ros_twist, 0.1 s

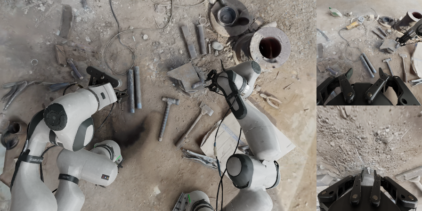R 660 -17 22, -24 34 -91, -81 -58 0, 37. L 349 363 394, 48 -2 -88, 1 -100 3, 89. Camera 303 144 1172, 8 3 -100, 49 -87 1

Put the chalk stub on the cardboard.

right_twist: {linear: {x: -0.002, y: 0.007, z: -0.016}, angular: {x: 0.00, y: 0.00, z: 0.00}}
right_gripper: {position: 0.036}
left_twist: {linear: {x: 0.000, y: 0.000, z: 0.000}, angular: {x: 0.00, y: 0.00, z: 0.00}}
left_gripper: {position: 0.089}
